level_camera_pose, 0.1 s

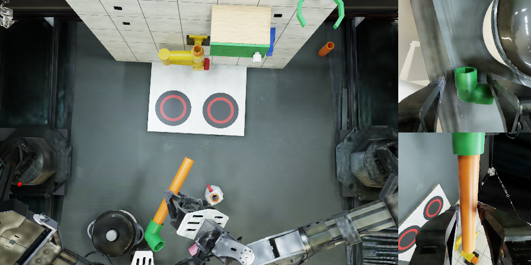R -63 723 -71, -70 57 43, -55 -81 18, 21. L -177 925 -274, -34 93 14, 12 -10 99, 55. Camera 949, -1 100 9, 100 1 0
R484681232430557543445419518021 L456731181466593514512490599055

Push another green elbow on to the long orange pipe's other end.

R484681232430557543445419518000 L455731182466593515512489599013
